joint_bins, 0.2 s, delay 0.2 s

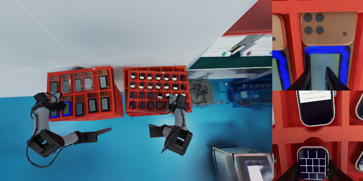R joints -27 77 28 -32 -10 -21, 195 -378 -8, 22 8 -97, -9 -99 -11, 41. L joints 31 88 57 -51 5 28, 253 444 66, 17 0 -98, 4 -100 1, 24. Camera 100 -109 1063, 22 -1 -97, -7 -100 0

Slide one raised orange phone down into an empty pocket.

128 128 128 128 128 128 80 128 128 128 128 128 128 59
